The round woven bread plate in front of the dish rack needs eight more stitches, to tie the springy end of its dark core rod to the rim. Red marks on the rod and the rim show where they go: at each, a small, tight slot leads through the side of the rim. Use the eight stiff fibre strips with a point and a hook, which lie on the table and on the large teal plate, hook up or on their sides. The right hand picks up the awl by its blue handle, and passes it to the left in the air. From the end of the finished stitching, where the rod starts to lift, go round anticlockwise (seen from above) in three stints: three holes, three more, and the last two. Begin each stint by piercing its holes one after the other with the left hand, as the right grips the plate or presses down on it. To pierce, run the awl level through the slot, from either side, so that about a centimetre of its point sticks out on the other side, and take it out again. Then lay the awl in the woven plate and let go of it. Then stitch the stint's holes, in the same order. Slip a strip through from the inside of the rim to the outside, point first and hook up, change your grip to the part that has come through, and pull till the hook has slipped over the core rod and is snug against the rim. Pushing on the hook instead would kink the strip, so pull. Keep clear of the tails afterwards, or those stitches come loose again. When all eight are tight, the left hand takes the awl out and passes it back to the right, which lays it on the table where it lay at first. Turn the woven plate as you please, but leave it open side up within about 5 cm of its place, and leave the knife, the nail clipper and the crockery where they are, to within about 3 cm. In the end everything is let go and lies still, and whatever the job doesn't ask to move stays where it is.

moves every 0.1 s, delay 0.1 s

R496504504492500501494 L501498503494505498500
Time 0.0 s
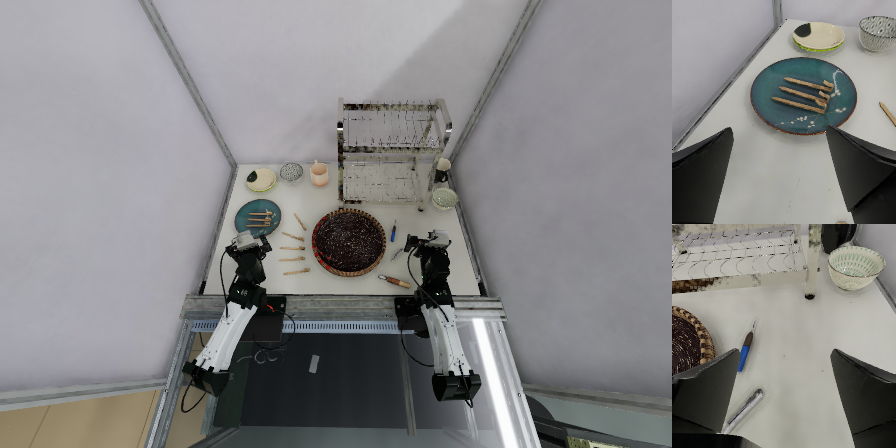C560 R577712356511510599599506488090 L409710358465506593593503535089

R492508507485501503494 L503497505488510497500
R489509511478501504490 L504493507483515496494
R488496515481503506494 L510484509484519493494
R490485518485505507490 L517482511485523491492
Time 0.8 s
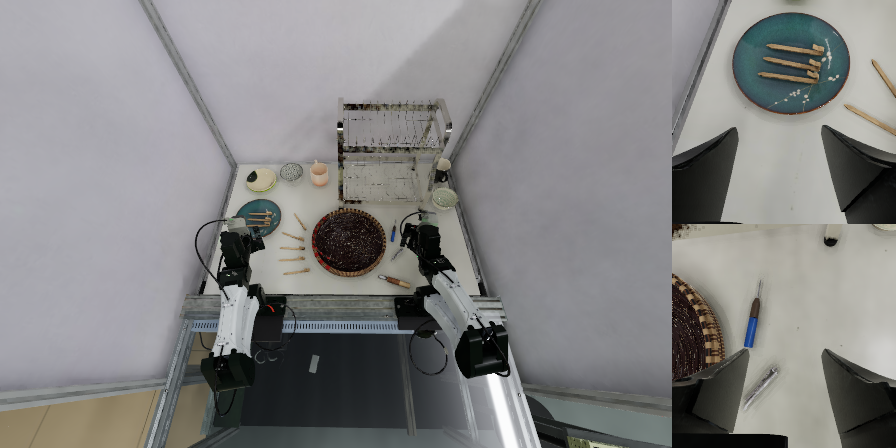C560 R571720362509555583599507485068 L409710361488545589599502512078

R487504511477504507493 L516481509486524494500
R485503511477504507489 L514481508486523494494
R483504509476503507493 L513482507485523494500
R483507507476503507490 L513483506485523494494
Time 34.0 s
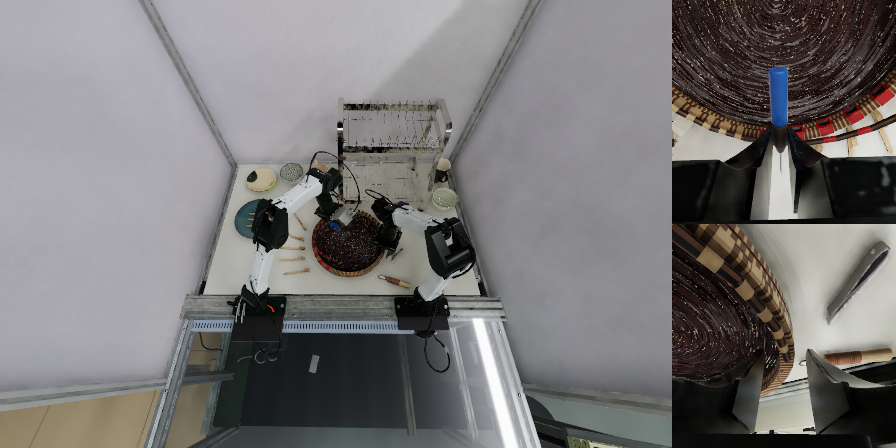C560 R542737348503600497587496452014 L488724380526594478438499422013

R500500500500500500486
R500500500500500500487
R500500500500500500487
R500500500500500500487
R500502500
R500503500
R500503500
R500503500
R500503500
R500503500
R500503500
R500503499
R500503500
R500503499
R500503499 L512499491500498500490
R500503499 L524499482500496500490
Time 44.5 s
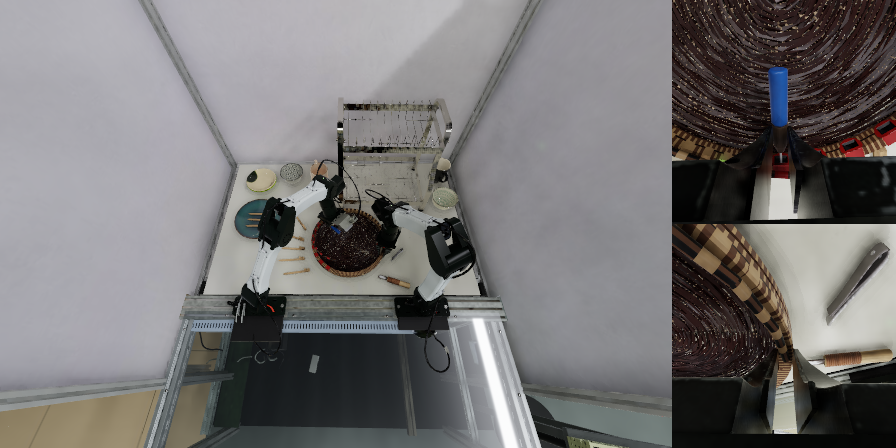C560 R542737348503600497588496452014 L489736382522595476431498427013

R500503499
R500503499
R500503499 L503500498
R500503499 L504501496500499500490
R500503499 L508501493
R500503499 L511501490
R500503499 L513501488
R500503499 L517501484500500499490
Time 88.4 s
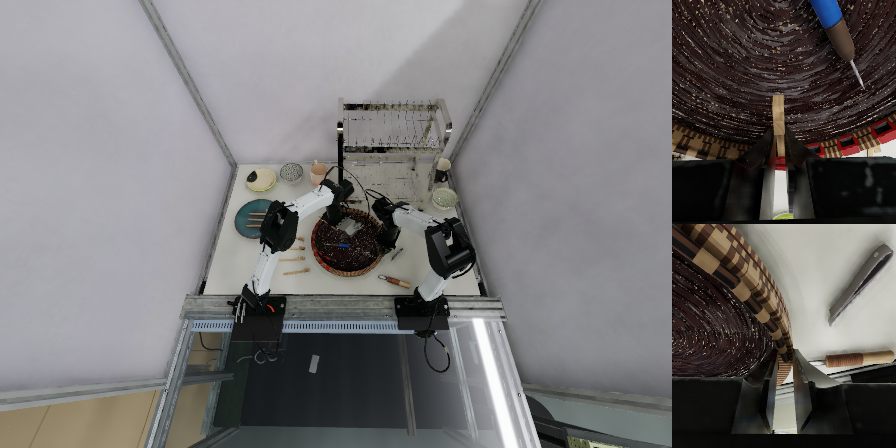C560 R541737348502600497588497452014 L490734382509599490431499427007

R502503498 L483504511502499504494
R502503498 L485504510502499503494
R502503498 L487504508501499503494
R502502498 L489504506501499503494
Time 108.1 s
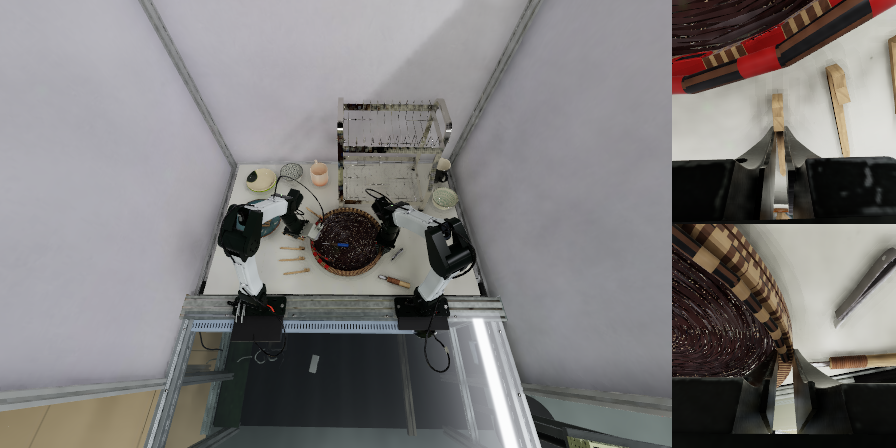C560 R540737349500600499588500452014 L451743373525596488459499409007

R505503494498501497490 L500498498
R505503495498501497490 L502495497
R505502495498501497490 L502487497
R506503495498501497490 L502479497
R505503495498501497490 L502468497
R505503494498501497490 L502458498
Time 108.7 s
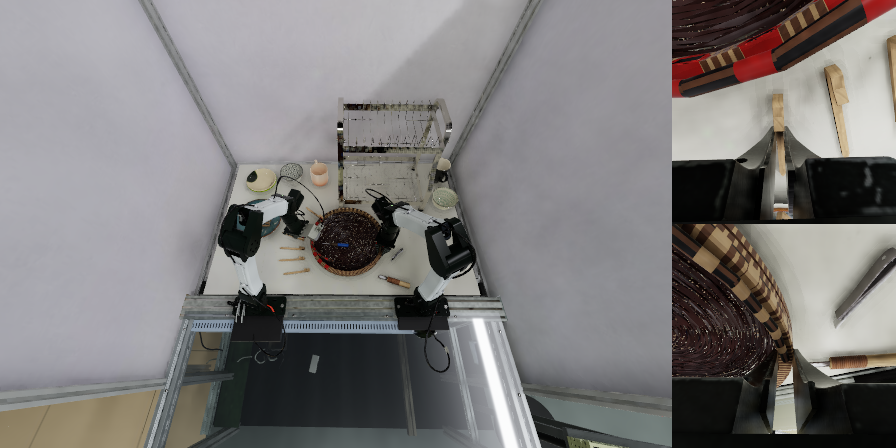C560 R540737349500600499588500452014 L451743372524596486459497409007

R505502494498501497490 L504446504
R505502495498501497490 L506438507504499498494
R506502495498501497490 L513439504503499498494
R505503494498501497490 L520444501
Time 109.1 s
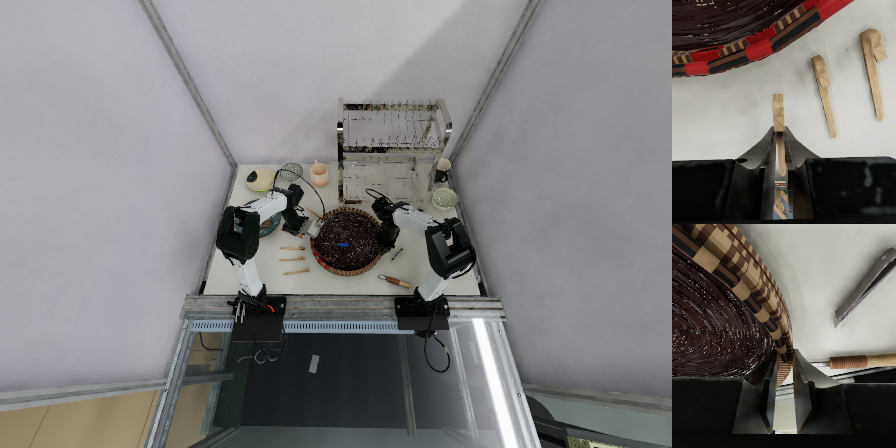C560 R540737349500600499588500452014 L452732373523596486458497409007

R505503494498501497490 L532456498501500498494
R505503494498501497490 L540466496
R506503495498501497490 L541475497
R506503495498501497490 L543481498499498497494
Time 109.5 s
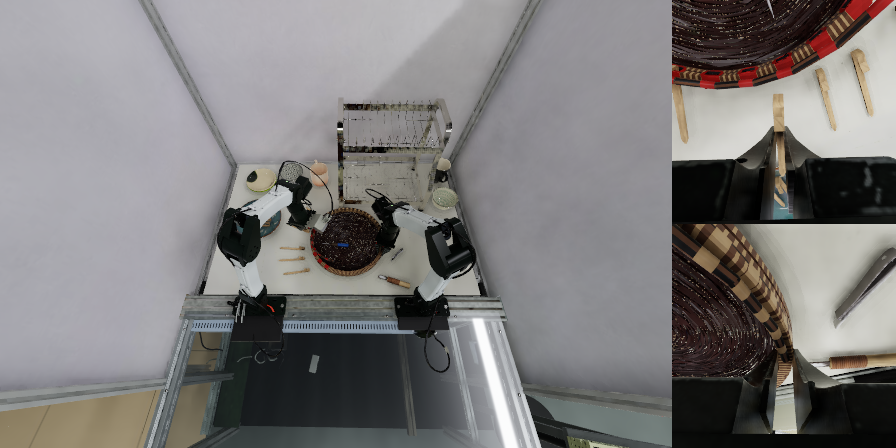C560 R540737349500600499588500452014 L463723372523596487455499411007

R505503494498501497490 L545485501499498497494
R505503494498501497490 L545486502499498497494
R505503494498501497490 L549484501499498496494
R506503495498501497490 L550483500499498496494
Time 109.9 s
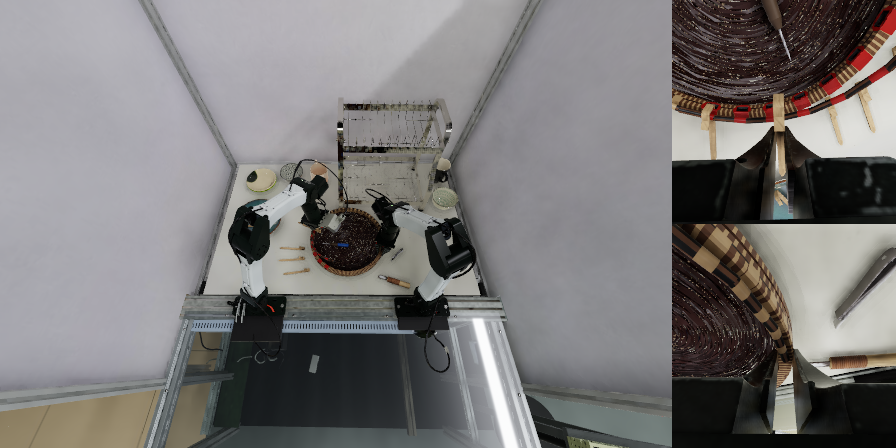C560 R540737349500600499588500452014 L476722372522596485453498412007

R505503494498501497490 L548483500499497496494
R505503494498501497490 L549485499499497496494
R505502494498501497490 L549488498498498496494
R506503495498501497490 L541490499498498496494
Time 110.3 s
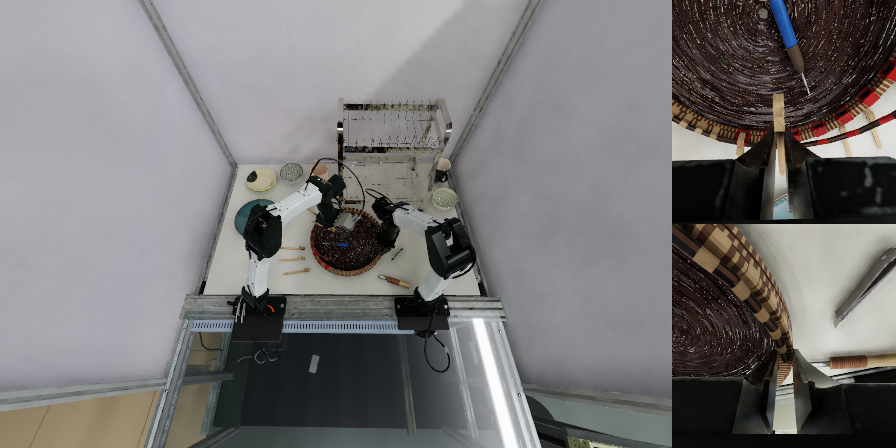C560 R540737349500600499588500452014 L490721372523596485452498413007

R506503495498501497490 L531502499498497496494
R505503495498501497490 L519511498498497496494
R505503494498501497490 L516515498499497495494
R505503494498501497490 L511518501499498495494
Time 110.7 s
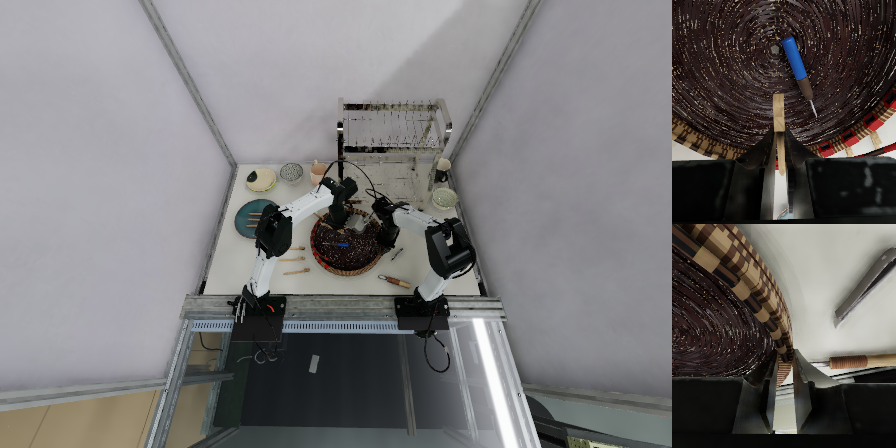C560 R540737349500600499588500452014 L496725370521596484451496413007

R505503494498501497490 L509516503500498495494
R505503494498501497490 L508512505500498494494
R505503495498501497490 L508508505501498494494
R506503495498501497490 L507504506501499494494
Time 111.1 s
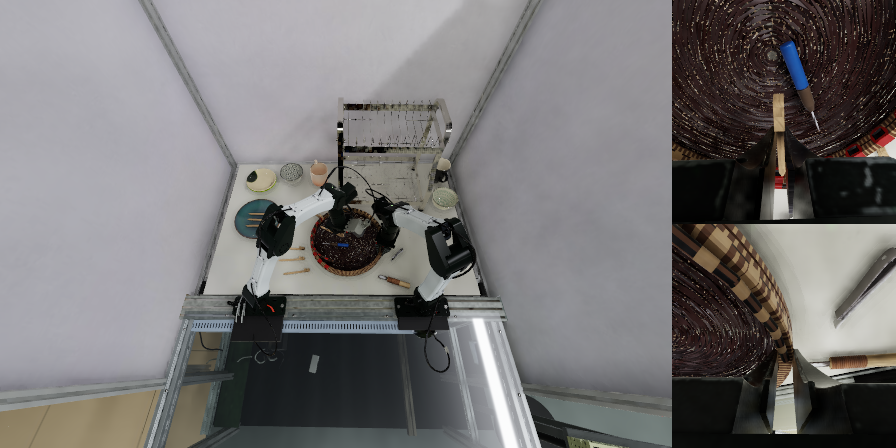C560 R540737349500600499588500452014 L496732370521596483452495413007

R506503495498501497490 L505502507501499494494
R505503494498501497490 L503500507501499495494
R505503494498501497490 L501500508500498495494
R505503494498501497490 L500499508500499495494
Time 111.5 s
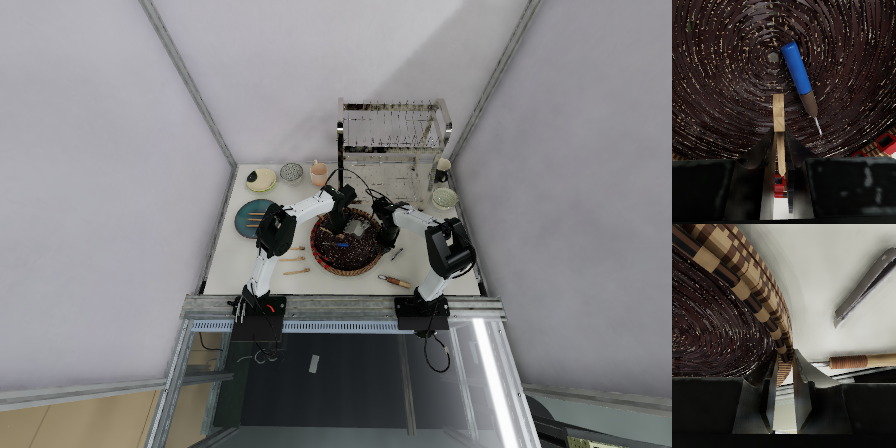C560 R540737349500600499588500452014 L495734370521596484452496412007

R505503494498501497490 L502498507500499495494
R505503495498501497490 L504497505500500495494
R505502495498501497490 L506496504500500495494
R506502495498501497490 L506495503500500495494
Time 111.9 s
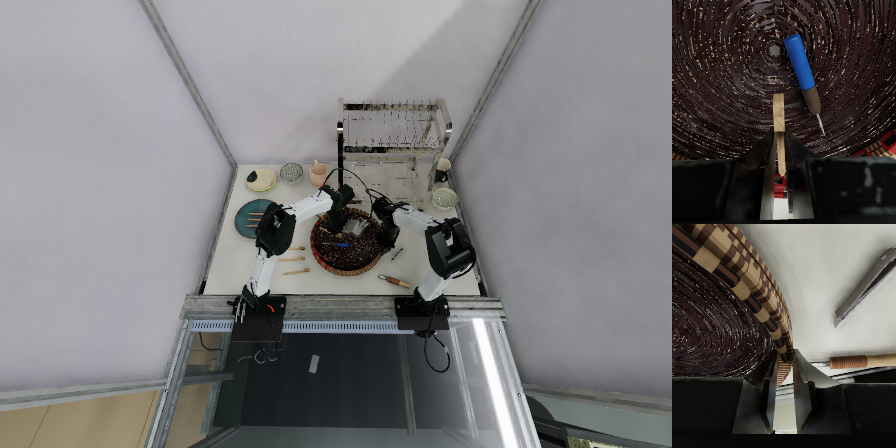C560 R540737349500600499588500452014 L494735371522596484453496412007

R505503494498501497490 L506495503500500495494
R505503495498501497490 L506495503500500495494
R505503494498501497490 L505495503500500496494
R505503495498501497490 L504495503500499497494
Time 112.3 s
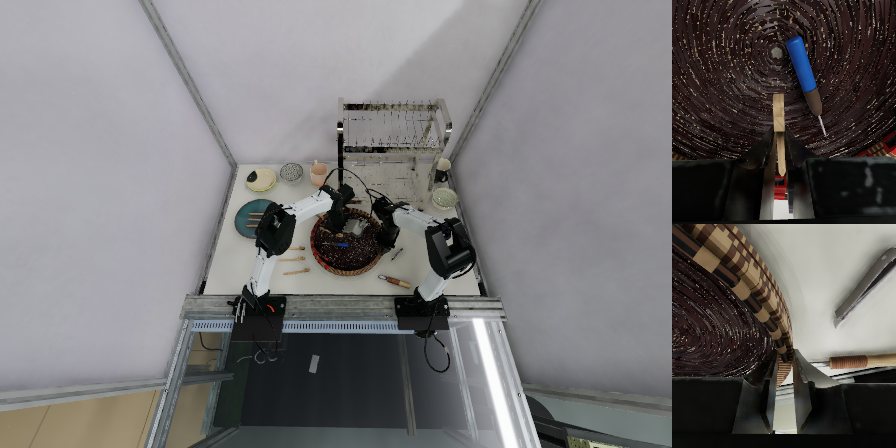C560 R540737349500600499588500452014 L495735372523596484453496412007

R505503495498501497490 L503495502
R505503494498501497490 L503496502
R505503495498501497490 L503496502
R505503495498501497490 L502496502
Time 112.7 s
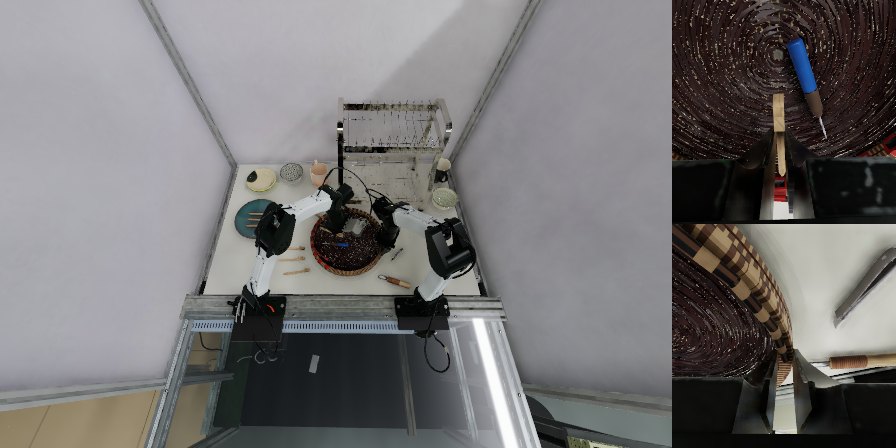C560 R540737349500600499588500452014 L495734372525595483453496412007

R506503495498501497490 L502496502
R505503494498501497490 L502496502
R505502495498501497490 L502496502
R505503494498501497490 L502496502
R506503495498501497490 L500498501
R505503494498501497490
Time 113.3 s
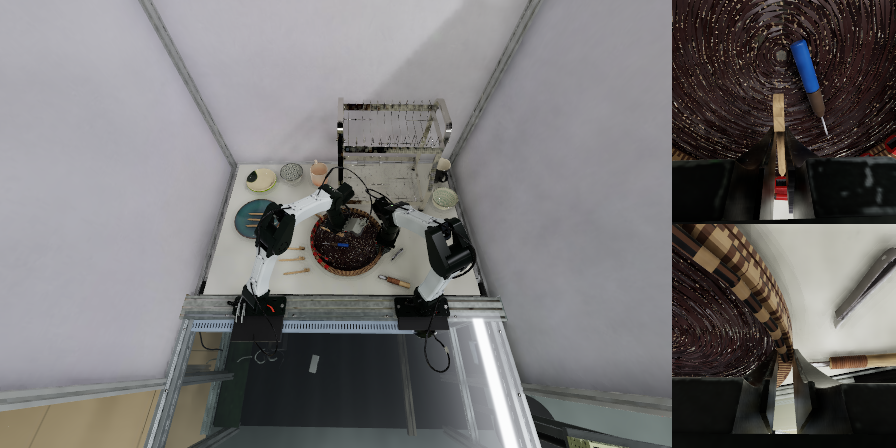C560 R540737349500600499588500452014 L496734372525595483453497412007

R505503494498501497490
R505503494498501497490
R506503495498501497490 L497499501501501501494
R506503495498501497490 L494500501502502502494
R505502495498501497490 L493500501502502502494
R505503494498501497490 L491500502502502503494
R505503494498501497490 L489501503502501503494
R505503494498501497490 L488501504502501504494
R505502494498501497490 L487502504502501504494
R505503494498501497490 L489502503502502504494
R506503495498501497490 L491502502502502503494
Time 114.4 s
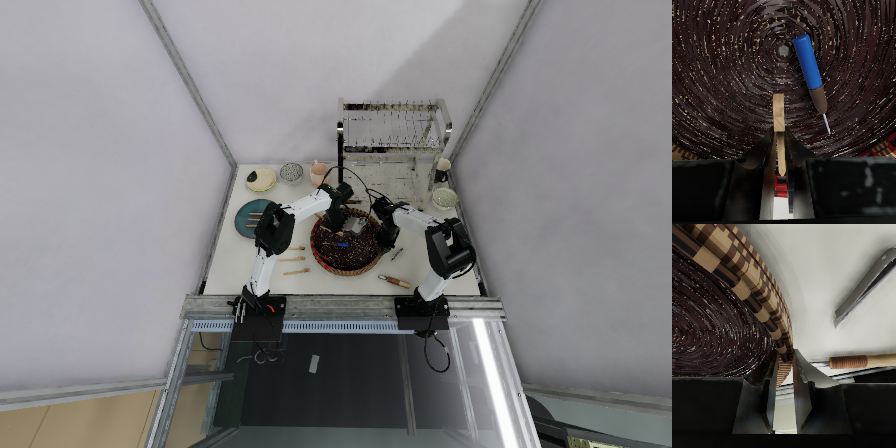C560 R540737349500600499588500452014 L495734373525596484453498412007

R506503495498501497490 L491502501502502503494
R505503495498501497490 L492502501501502503494
R505503494498501497490 L491502500501502503494
R505503494498501497490 L492502500501501503494
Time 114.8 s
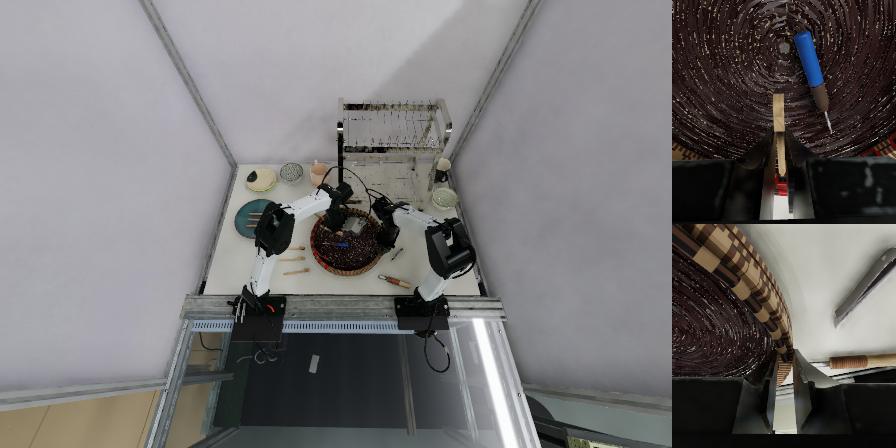C560 R540737349500600499588500452014 L494734374524596485452498412007

R505503494498501497490 L494502499
R505503494498501497490 L496500499
R505503494498501497490 L499498499
R506503495498501497490 L500497499
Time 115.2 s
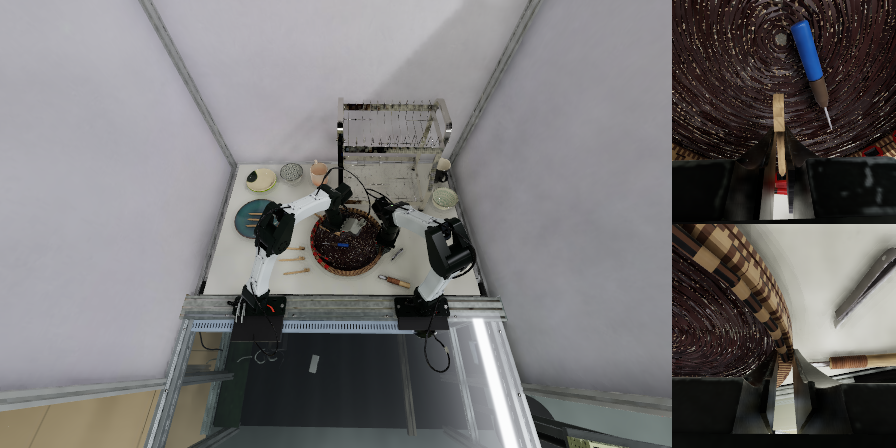C560 R540737349500600499588500452014 L493735374522596485452498412007

R506503495498501497490 L500497499
R506503495498501497490 L501498499
R505503494498501497490 L501498500
R505503494498501497490
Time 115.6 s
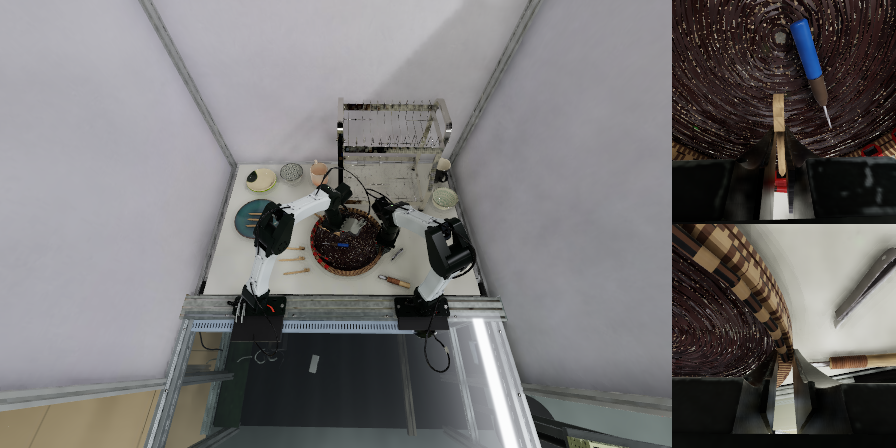C560 R540737349500600499588500452014 L492734374522597486452498412007

R505503494498501497490
R505503494498501497490
R505503494498501497490 L498501500
R505503494498501497490 L495501501500501501494
R506503495498501497490 L492502503501501502494
R506503495498501497490 L490501505
R506502495498501497490 L486502507502500504494
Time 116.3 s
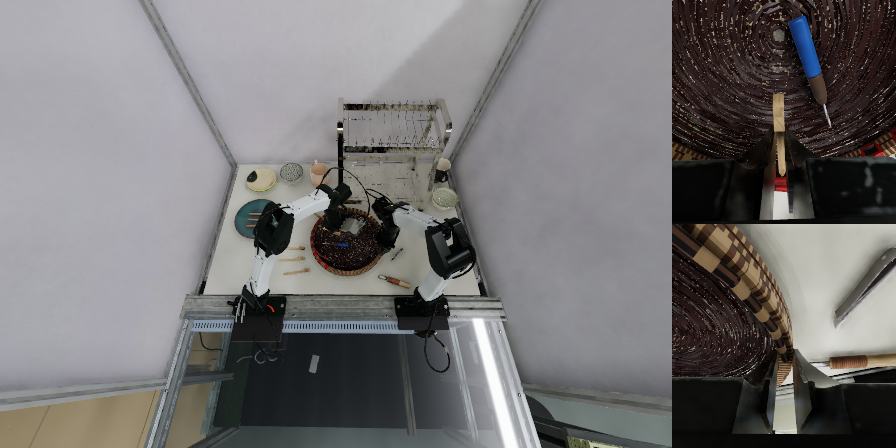C560 R540737349500600499588500452014 L492735374522597486451498413007

R505503494498501497490 L484503508503500506494
R505503494498501497490 L479503509503499507494
R505503494498501497490 L476503510502499507494
R505503494498501497490 L476503510502499506494
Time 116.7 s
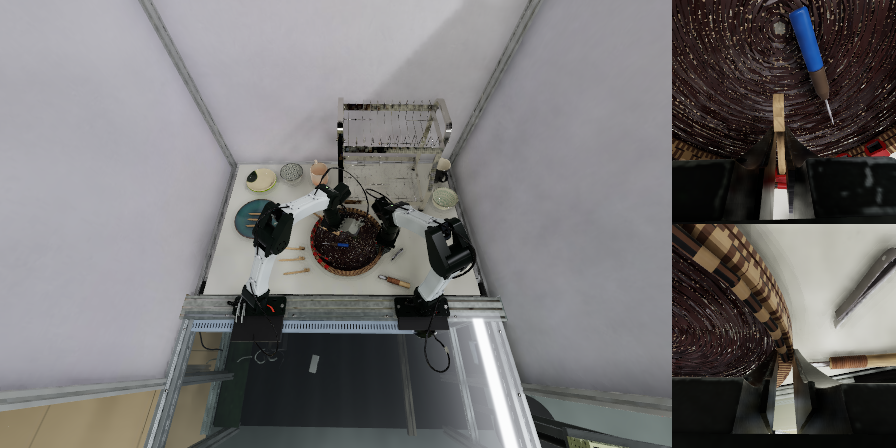C560 R540737349500600499588500452014 L490735375521597487450499413007

R505503495498501497490 L475502511502499506494
R506503494498501496490 L476501510501499505494
R506503494498501496490 L481500507500500503494
R506503495498501497490 L486499504
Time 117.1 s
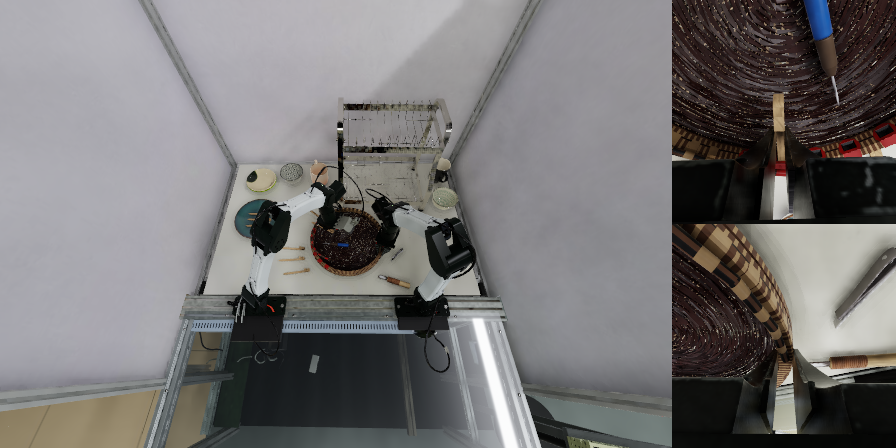C560 R540737349500600499588500452014 L484735379518598489452499412007

R506503495498501497490 L488499503
R506503495498501497490 L488499502
R505503494498500496490 L489500502
R505503494498501496490 L492500501
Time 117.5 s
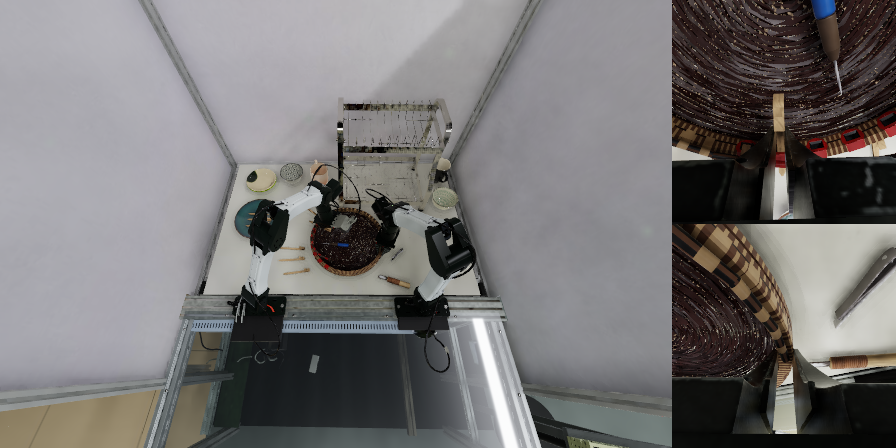C560 R540737349500600499588500452014 L482735380518598489452499412007

R506503494498501497490 L495500500
R506503495498501497490 L496500499
R506503495498501497490 L497500498
R505503495498501497490 L497500498
